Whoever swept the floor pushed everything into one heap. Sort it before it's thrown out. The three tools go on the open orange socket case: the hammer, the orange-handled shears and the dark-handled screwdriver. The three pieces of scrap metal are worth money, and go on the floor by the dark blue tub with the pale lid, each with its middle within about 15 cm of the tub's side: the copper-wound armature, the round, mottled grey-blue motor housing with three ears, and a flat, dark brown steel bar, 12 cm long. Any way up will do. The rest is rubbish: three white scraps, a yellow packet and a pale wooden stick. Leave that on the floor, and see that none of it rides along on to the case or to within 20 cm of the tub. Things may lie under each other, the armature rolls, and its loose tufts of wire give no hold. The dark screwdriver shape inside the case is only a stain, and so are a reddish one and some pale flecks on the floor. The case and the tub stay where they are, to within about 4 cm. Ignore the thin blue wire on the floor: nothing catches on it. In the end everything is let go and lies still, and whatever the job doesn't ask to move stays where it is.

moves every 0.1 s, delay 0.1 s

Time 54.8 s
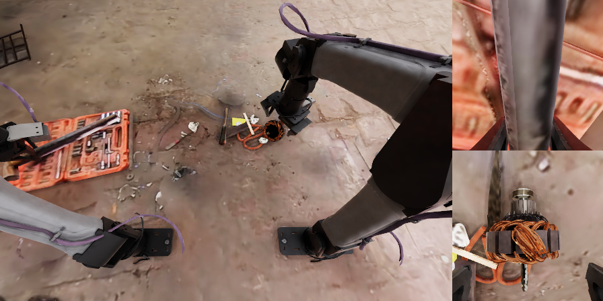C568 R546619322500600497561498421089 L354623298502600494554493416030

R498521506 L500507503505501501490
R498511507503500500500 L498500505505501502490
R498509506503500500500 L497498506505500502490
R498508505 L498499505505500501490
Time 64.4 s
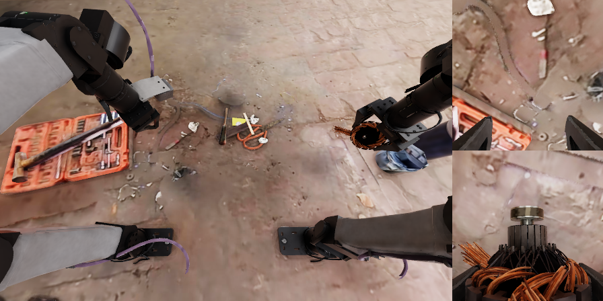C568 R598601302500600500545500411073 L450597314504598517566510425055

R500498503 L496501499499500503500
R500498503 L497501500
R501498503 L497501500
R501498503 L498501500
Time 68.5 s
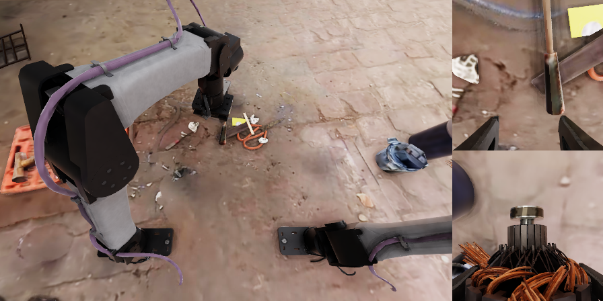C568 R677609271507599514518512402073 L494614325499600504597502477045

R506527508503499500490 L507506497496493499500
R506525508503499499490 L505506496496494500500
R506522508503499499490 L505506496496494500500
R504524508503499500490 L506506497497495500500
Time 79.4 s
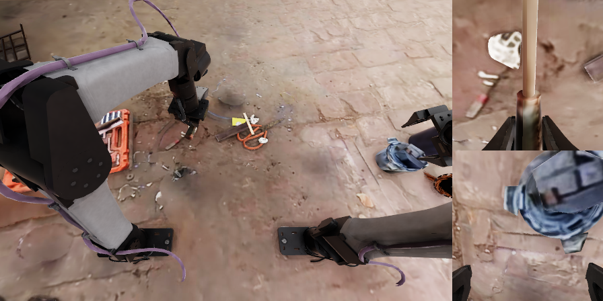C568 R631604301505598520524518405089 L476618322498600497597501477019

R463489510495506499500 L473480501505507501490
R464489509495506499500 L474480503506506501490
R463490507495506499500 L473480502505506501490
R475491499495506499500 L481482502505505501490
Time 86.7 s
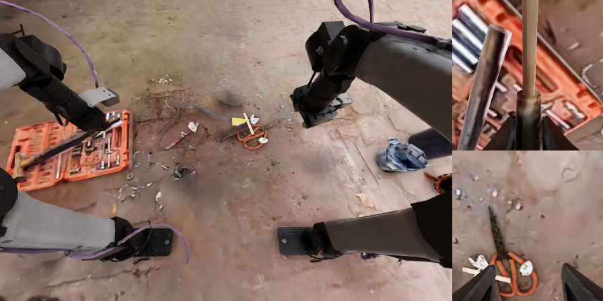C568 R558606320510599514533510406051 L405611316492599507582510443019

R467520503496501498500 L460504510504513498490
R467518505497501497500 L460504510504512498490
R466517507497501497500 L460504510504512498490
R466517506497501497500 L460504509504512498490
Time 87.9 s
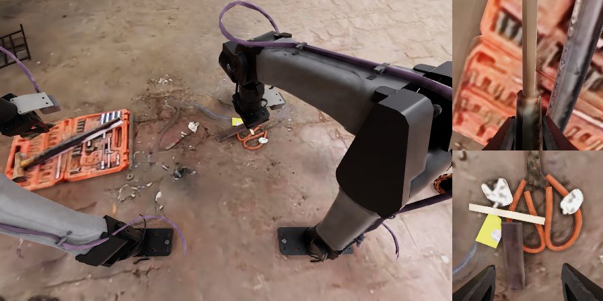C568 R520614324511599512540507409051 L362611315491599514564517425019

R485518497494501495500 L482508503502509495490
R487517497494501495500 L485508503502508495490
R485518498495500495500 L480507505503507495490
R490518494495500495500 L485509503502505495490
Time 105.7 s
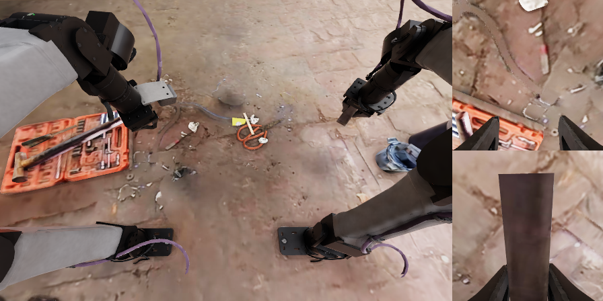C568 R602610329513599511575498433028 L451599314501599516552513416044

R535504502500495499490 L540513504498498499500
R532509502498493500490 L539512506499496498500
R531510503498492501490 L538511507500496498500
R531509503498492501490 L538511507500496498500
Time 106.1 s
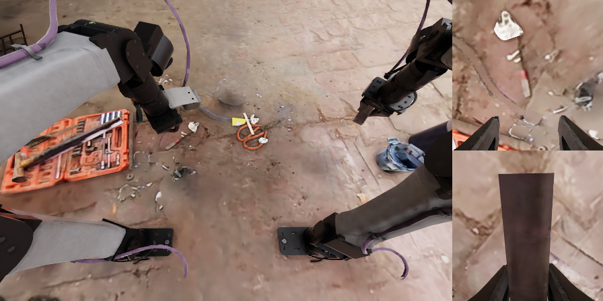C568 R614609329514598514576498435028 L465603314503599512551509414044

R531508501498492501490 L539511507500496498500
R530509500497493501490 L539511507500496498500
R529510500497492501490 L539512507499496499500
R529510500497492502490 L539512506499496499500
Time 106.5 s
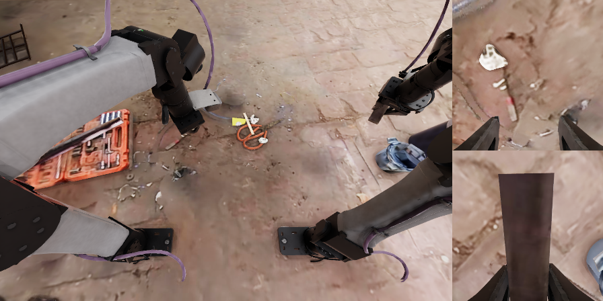C568 R626609331515598515579498439028 L478607315504599510551507414044

R529510499497492502490 L539512506499496499500
R529510499497493502490 L538513505499497499500
R528511498497493503490 L538512505499497498500
R527512499497493503490 L538513505498497498500
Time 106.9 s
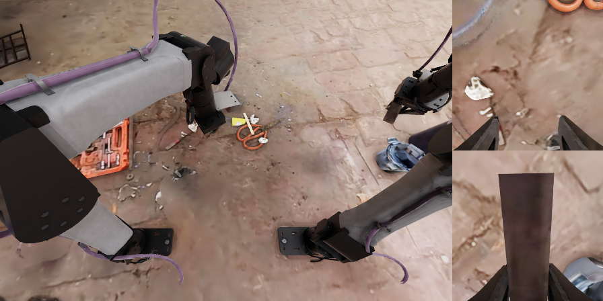C568 R638610331515598516582497443028 L492611317504600509552506415044

R527513498497493503490 L539513504498497498500
R525519498496493503490 L539514504498497499500
R522524498496493504490 L540514502497497499500
R514531498496494504490 L537513501497498499500
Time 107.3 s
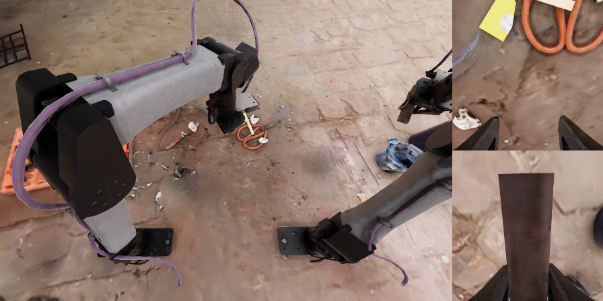C568 R650611332515597517584496447028 L505615319505599509553505415044

R507534497497495504490 L530512499497498499500
R501532498497496504490 L523510497496498499500
R499525500498497503490 L513507496496498500500
R498526501499498503490 L511507497496498500500
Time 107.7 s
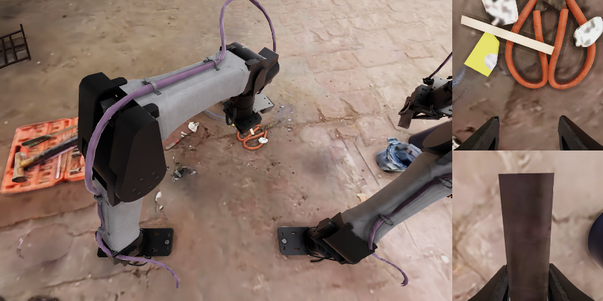C568 R654617331513598515586496450028 L516618321506599509554504416044

R496527499498499503490 L509507496496499500500
R496527498498499504490 L510508496496499500500
R496524499499500503490 L510508495496500500500
R497522500 L509507495496500500500
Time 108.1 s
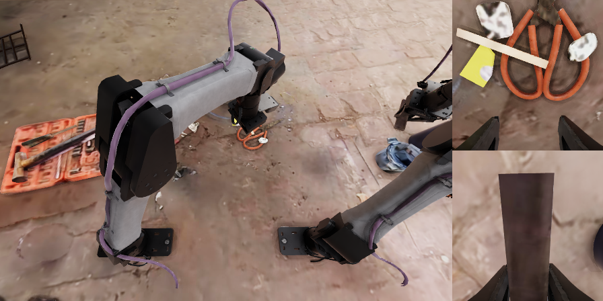C568 R654620331513598515587496451028 L520619321507599508555503416044

R496524499498500503490 L508506495497500500500
R496521499499500503490 L508506496497500500500
R497520499499500503490 L507507496497500500500
R495520498498500503490 L505506496497500500500
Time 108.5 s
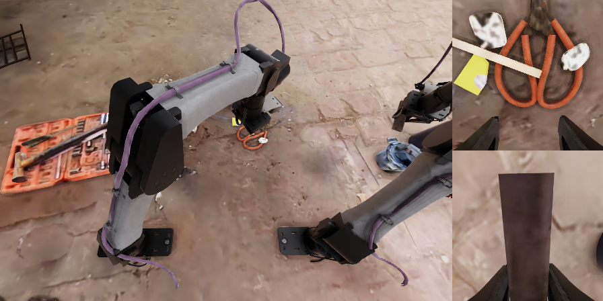C568 R654623332513598516587496451028 L523620321507599508555502416044

R495517498498500503490 L501506495496500501500
R495517497498500503490 L500505495497500501500
R495517497498500503490 L500504496497500500500
R494517497498500504490 L499504495
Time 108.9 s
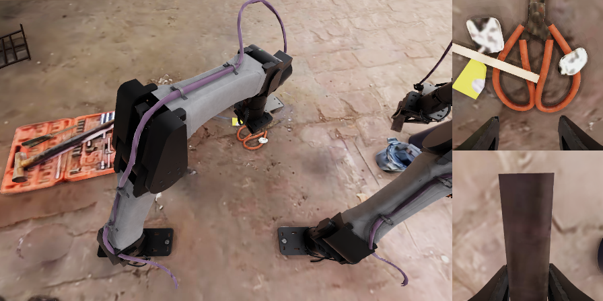C568 R655624332513598516587496451028 L524620321507599507555502416044

R495515497498500503490 L499504495
R495514497498500503490 L499504496
R495514497498500503490 L499504496
R495514497498500504490 L499504496
R495515497498500504490 L499504496
R495514497498500503490 L499504496
R495514497498500503490 L499504496
R494515497497500503490 L499504496
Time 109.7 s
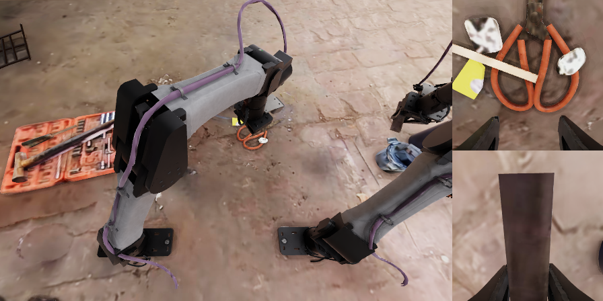C568 R655624332513598516587496451028 L524620321507600507555501416044

R494515497497500503490 L499504497
R494515497497500503490 L499504497
R494521497497500503490 L500515497
R494528497497500503490 L500526497
R495532497498500503490 L501534497
R496530498498500503490 L501536496
R498526500 L503532498
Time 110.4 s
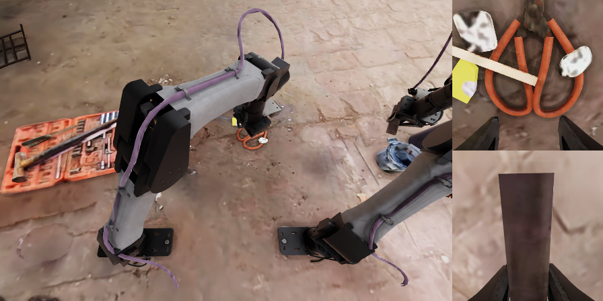C568 R654628331512598515587497451028 L523626320506600505555501416044

R498519501 L503521499
R497518500 L504517499
R496517499 L503516499
R496518498 L501519497
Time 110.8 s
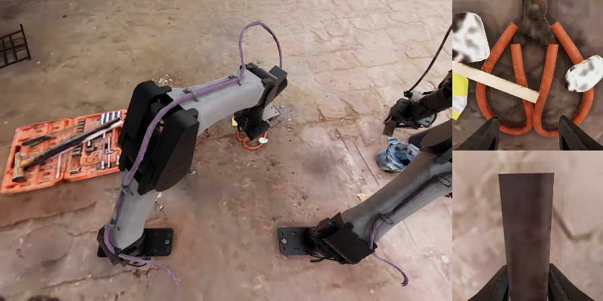C568 R654631331512598515587497451028 L524631321507600506555501416044

R496518498 L500520496
R495519498 L499520495
R495519498 L500518496
R495519497 L500517496
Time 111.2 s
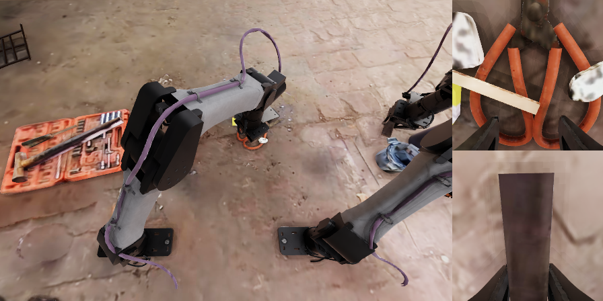C568 R654633331512598515587497451028 L524634321507600506555501416044

R495516498 L500514496
R495514498 L499512495
R496513498 L499510495
R495513498 L498510495
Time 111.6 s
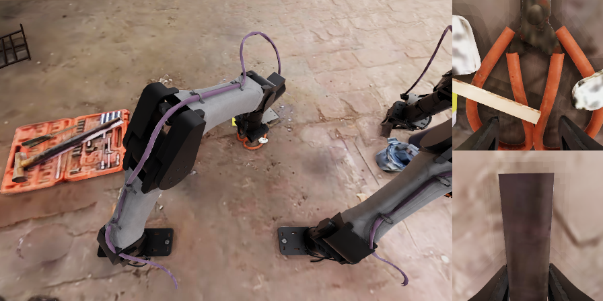C568 R654634331512598515587497451028 L525635321507600506555501416044

R495513498 L498510494
R495512497 L498510494
R495512497 L497509494
R495512497 L498509494
R495512497 L498509494
R495512497 L497509495
R495512497 L498509495
R495512497 L497509495
R496508498 L497509495
R498504500 L498509495
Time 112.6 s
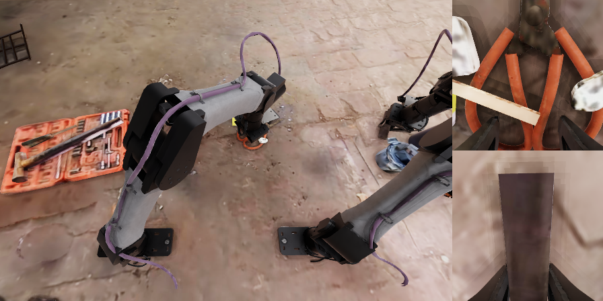C568 R654637331511598514587497451028 L525636321507600506555501416044

R498502500 L497509495
R498502500 L498509495
R498502500 L498509495
R499502500 L497509495
R498502500 L498509495
R498502500 L497509495
R499502500 L498509495
R499502500 L497509495
R499502500 L497509495
R498502500 L498509495
R498502500 L497511493
R499502500 L497513492
R499502500 L497513492
R499502500 L499509493
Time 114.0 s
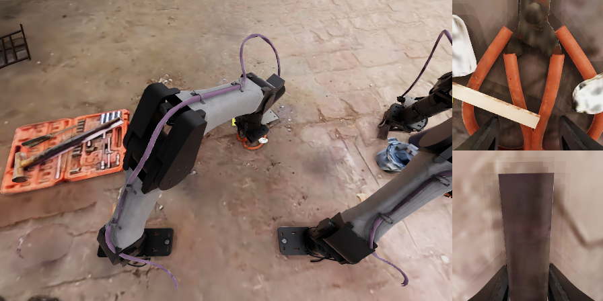C568 R653637331511598514587497451028 L525637321507600506555501416044

R499502500 L500506495
R499502500 L499506495
R498502500 L498506496
R499502500 L498506496
R499502500 L498506496
R498502500 L498506496
R499502500 L498506496
R499502500 L498506496
R498502500 L498506496
R499502500 L498506496
R499502500 L498506496
R499502500500500500526 L498506496498500501460
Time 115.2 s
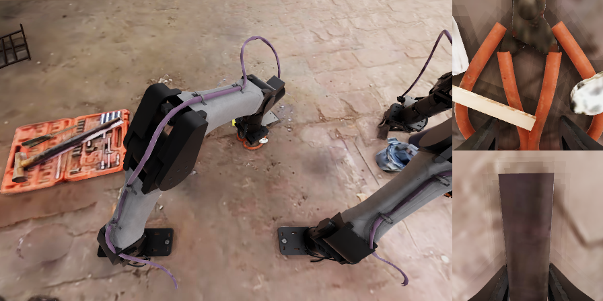C568 R653637331511598514587497451028 L525637320507600506555501416044

R499502500500500500526 L498506496498500501460
R498502500500500500523 L497506496499500501476
R497503499 L498505497499500501478
R497503498 L498505497499500501478
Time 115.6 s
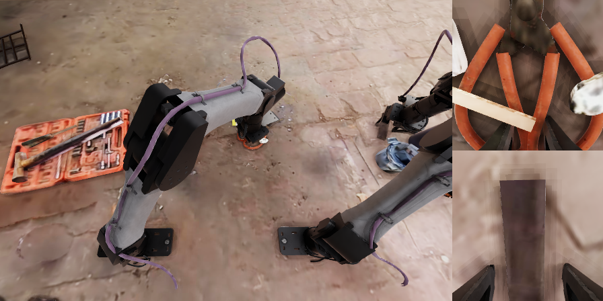C568 R654637331512598515587497451052 L525637320507600505555500416022

R496503498 L497506496498500501478
R496503498 L497506496
R496503498 L497506496
R497503497 L497506496
R497503497 L497506496
R497503497 L497506496
R496503498 L497506496
R496503498 L497505496
R496503498 L497505496
R497503497 L497505497
R497503497 L498505497
R497503497 L498505497
R497503497 L498505497
R497503497 L498505497
R497500496 L498492497
R497496497 L498478497
R497494496 L498465494
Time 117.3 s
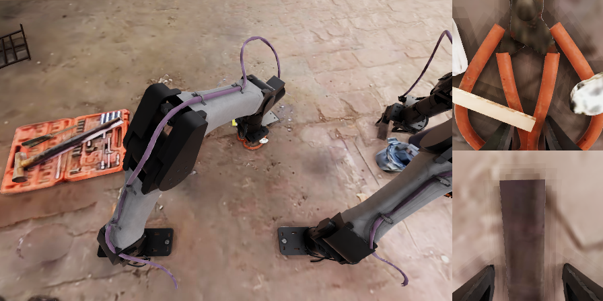C568 R654637331512598515587497451052 L525637320507600505555500416022

R497491496 L499454491
R496488495 L503451483
R496485495 L505449475504500497490
R496482494 L499449470505500496490
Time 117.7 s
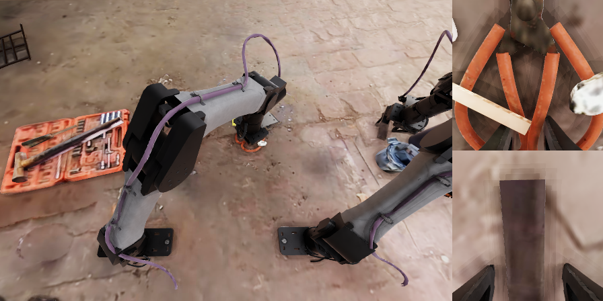C568 R654637331512598515587497451052 L523634315503600500555498416022

R495479494 L492452470505500496490
R496476495 L479460483505499496490
R497473496 L471467495506498495490
R499470497 L466471506506498495490
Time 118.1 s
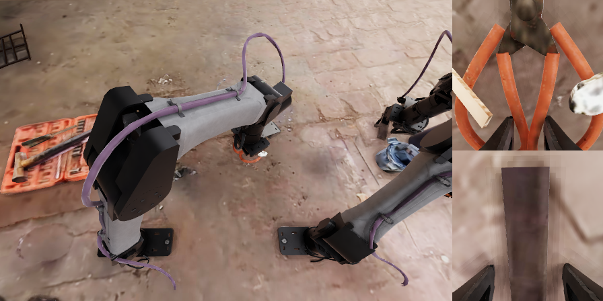C568 R653637330509599513587498451052 L519626302502600499553498415022

R500467499 L464472512507499494490
R502464501503500497500 L466472514507501494490
R504461503503500496500 L466473512507502494490
R505458504504500495500 L467473511507503494490
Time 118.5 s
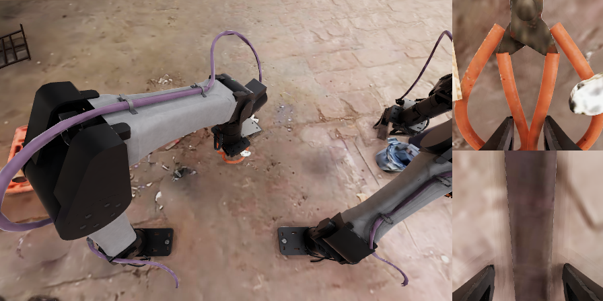C568 R651637328506599510587500451052 L504624302502600499557498418022

R506456505505500495500 L466474510507503494490
R506457505505500495500 L465475510507504495490
R506457505505500494500 L465476509506504495490
R505457505505500494500 L465477509506504495490
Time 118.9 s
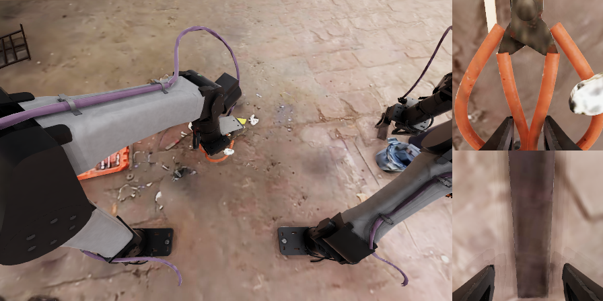C568 R651634327506599510587500451052 L491622303503600499557498418022

R505456504505500494500 L464477508506504496490
R506456504505500495500 L463478508506504496490
R506457504505500495500 L463478507506505496490
R506457505505500495500 L462479506506505497490
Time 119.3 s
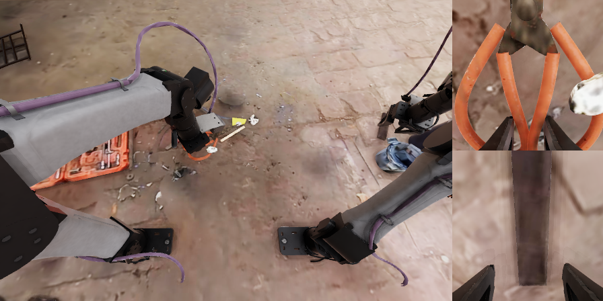C568 R650630327506599510587500451052 L478620303504600500558498418022

R504459504505500495500 L462479505505505497490
R503458504505500495500 L462480504505505498490
R503458503505499495500 L461480503505505498490
R504457504505500494500 L464481502504505498490
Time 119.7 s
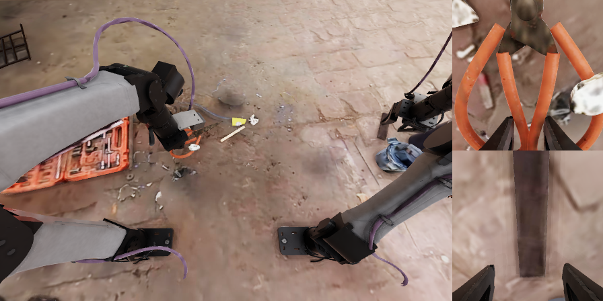C568 R650628327506599510587500451052 L465618304505600501558498418022

R505458504505500494500 L468481501504505498490
R505459505505500494500 L475483501504506498490
R505462504505500494500 L485484500504506498490
R505463504505500495500 L488485501504505498490
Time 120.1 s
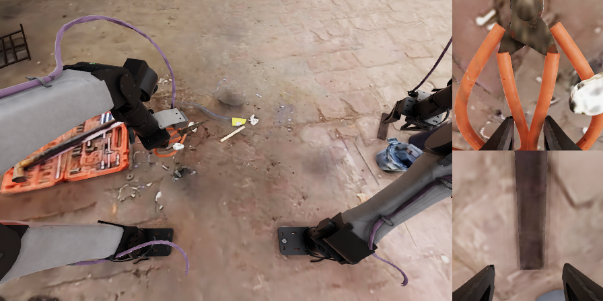C568 R650625327506599510587500451052 L454616305505600501557498418022

R505464503505500495500 L489485501504504498490
R505464504505500495500 L488485502504503498490
R504465505505499495500 L489484501504503499490
R504465504505499494500 L491484501504503499490
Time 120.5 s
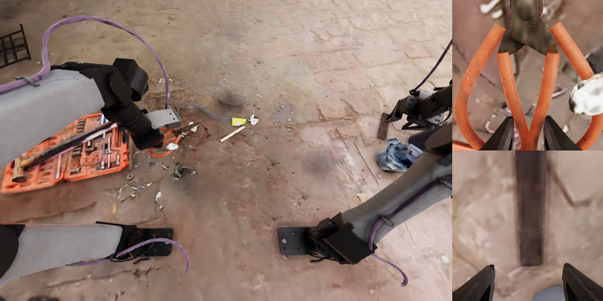C568 R650624326506599510587500451052 L450616304506600501556498417022

R504466505505500494500 L491484501504502499490
R504466504505500495500 L491484502505502499490
R505467503505500495500 L491484502505502499490
R505467503505500495500 L494484502505502499490
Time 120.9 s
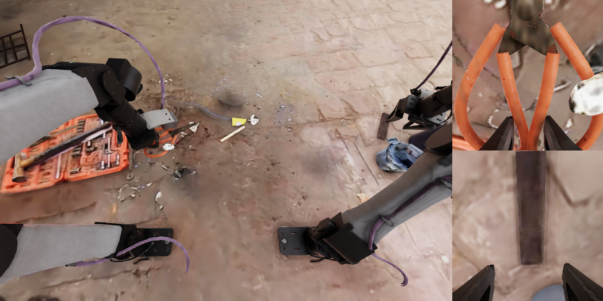C568 R650623326506599510587500451052 L447616304506600501555498417022

R505467505505500494500 L497485502504502499490
R505467505505500494500 L499486502504502499490
R505467505505500494500 L499486502504502499490
R505467505505500494500 L499486502504501499490
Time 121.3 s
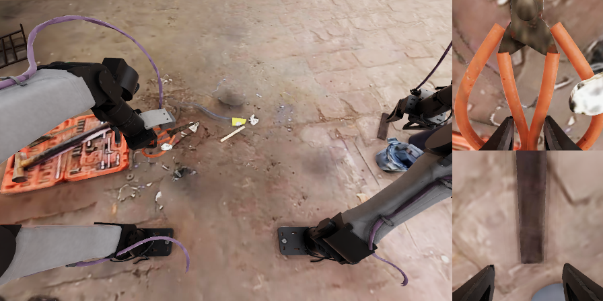C568 R650623326506599510587500451052 L446615304506600501555498416022

R506467504505500494500 L499486502504501499490
R505470504505500495500 L499486502504501499490
R504476503504500496500 L499486502504501499490
R503481502503500497500 L499486502504501499490
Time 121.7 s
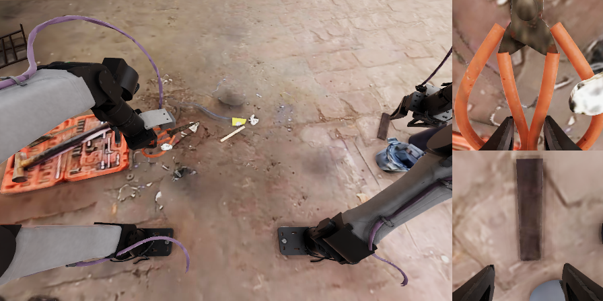C568 R650620327508599512587499451052 L446615304506600501555498416022

R503482502503500497500 L499486502504501499490
R503482503503500496500 L500487503504501499490
R503482503503500497500 L501489504503501499490
R503482503503500497500 L501493505
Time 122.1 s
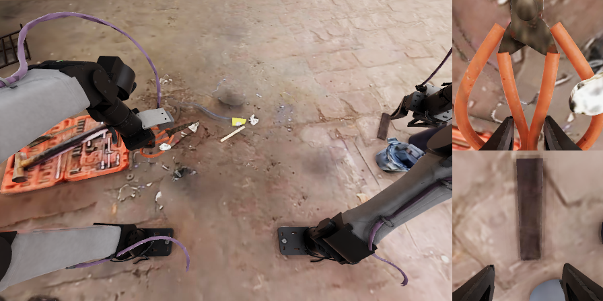C568 R650620327508599512587499451052 L446613303506600502554499416022

R503482503503500496500 L501495505
R503482503503500496500 L500495505
R503482503503500497500 L500495505
R504482502503500496500 L500495506
R504482503503500496500 L501495506
R503482503503500496500 L501495506
R504482503503500496500 L501495506
R504482502503500496500 L501495506
R504482502503500496500 L501495506
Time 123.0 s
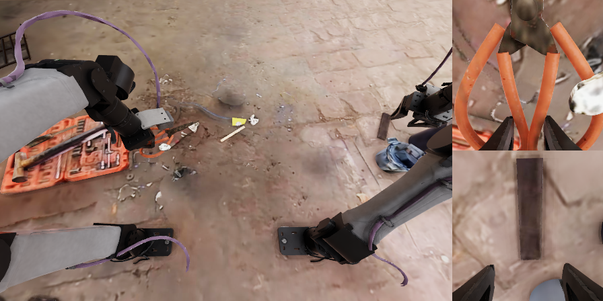C568 R650620327508599512587499451052 L446613303506600502554499416022

R504482502503500496500 L501496505
R504482503503500496500 L500498503
R504482503503500496500
R503484503503500497500
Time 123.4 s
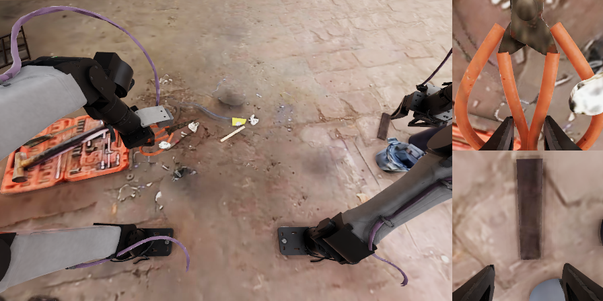C568 R650619327508599512587499451052 L446612304507600504554500416022

R503486502502500497500
R503487502502500497500
R503487502502500497500
R503487502502500497500
R503487502502500497500
R503487502502500497500
R503488502502500498500
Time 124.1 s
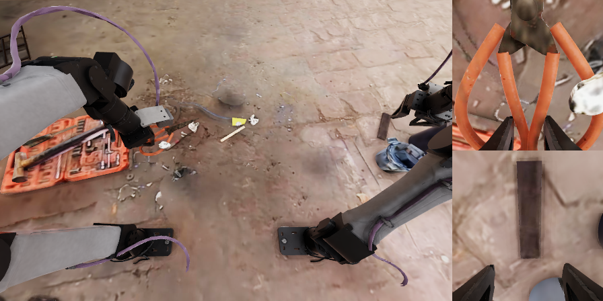C568 R650618327509599513587499451052 L446612304507600504554500416022

R503491502
R502496501
hold
R499502499
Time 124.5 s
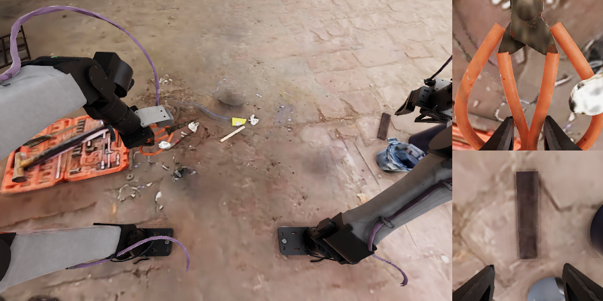C568 R651615328511598515587498451052 L446612304507600504554500416022

R499502499
R499502499
R499502499
R499502499 L502515501502500501490
R499502499 L504529501503500501490
R499502500 L505543499503500502490
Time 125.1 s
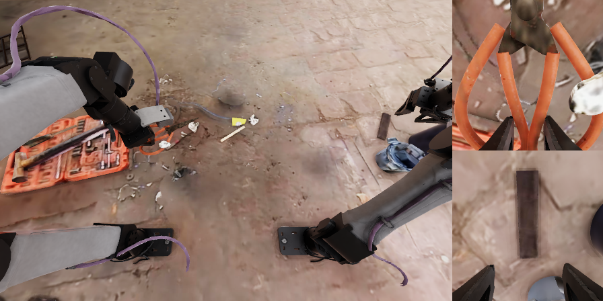C568 R651615328511598515587498451052 L446613305507600505554501416022

R499502500 L505546497502499503490
R499502500 L504535501503499503490
R500502500 L503531504507498507490
R500502500 L501529504510498510490
